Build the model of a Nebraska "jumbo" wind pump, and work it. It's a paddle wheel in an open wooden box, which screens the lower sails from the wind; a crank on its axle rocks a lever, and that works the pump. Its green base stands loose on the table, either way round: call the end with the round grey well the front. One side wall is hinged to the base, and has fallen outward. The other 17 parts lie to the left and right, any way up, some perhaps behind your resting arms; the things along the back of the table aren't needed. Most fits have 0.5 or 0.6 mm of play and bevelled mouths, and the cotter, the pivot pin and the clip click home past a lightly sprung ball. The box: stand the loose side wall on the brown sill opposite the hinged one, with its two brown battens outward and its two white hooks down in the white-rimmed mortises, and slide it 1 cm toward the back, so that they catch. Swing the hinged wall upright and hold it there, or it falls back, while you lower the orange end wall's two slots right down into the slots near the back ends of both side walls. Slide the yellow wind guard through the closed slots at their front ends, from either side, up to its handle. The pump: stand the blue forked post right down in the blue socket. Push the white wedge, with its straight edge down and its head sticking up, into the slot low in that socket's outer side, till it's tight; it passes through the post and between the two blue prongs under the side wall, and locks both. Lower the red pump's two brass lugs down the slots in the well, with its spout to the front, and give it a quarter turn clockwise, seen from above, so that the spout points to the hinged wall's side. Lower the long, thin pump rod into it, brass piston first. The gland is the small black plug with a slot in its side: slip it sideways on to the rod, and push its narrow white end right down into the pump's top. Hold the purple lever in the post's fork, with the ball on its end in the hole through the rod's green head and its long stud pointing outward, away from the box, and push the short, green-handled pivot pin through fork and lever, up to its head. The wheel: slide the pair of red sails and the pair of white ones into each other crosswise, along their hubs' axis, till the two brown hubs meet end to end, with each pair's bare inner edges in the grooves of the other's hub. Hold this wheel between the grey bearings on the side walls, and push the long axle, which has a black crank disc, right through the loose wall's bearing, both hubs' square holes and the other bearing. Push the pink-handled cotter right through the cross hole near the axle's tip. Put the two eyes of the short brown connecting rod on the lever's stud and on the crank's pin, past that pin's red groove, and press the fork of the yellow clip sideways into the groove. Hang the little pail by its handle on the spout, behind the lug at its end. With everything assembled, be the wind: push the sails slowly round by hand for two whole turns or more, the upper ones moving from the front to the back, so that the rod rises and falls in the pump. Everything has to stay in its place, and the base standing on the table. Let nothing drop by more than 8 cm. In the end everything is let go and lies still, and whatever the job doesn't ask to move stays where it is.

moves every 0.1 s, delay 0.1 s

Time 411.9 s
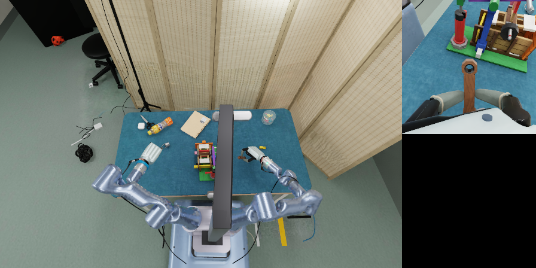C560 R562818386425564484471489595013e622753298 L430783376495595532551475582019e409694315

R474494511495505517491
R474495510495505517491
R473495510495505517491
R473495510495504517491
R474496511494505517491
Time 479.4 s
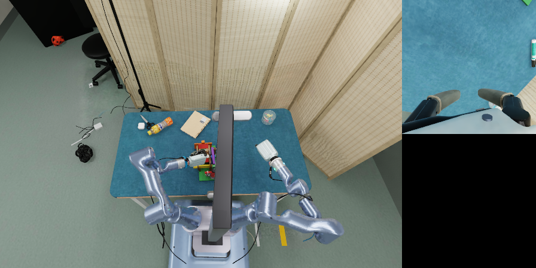C560 R585783380503595532445475580024e624736267 L492806389504552585599512488032e432720347

L500501492
L500501493
L500502493
L500501495e494503498
L500501497e495502498
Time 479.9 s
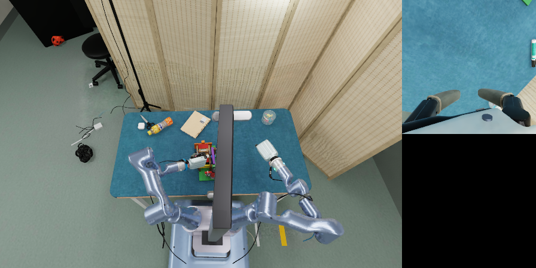C560 R585783380503595532445475580024e624736267 L493806386504552585599512489032e431720347

hold
hold
hold
L500512491
L500523482
L500526480
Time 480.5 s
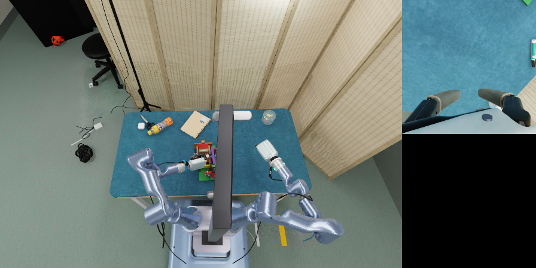C560 R585783380503595532445475580024e624736267 L493810382504551586599512488032e430724347

L500523494
L500522506
L500512511
L501502512
L501489516
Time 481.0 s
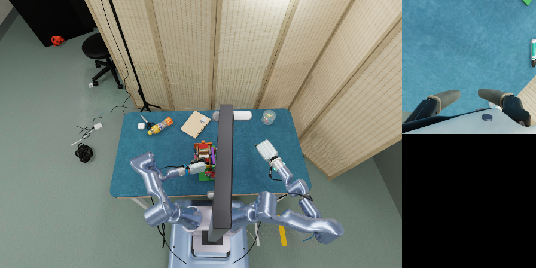C560 R585783380503595532445475580024e624736267 L492818383503553585599511489032e430732347

L501481519
L501481521
L500485520
L500490519
L500492520
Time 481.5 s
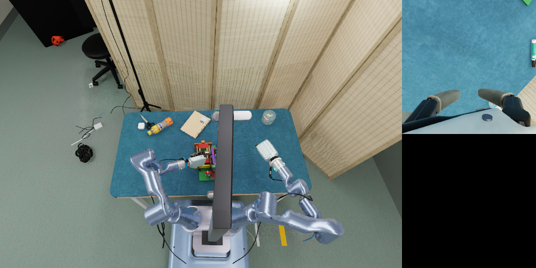C560 R585783380503595532445475580024e624736267 L492811392503553585599511489032e432726348

L501496521
L501498521
L501502520
L501504519
L501507518
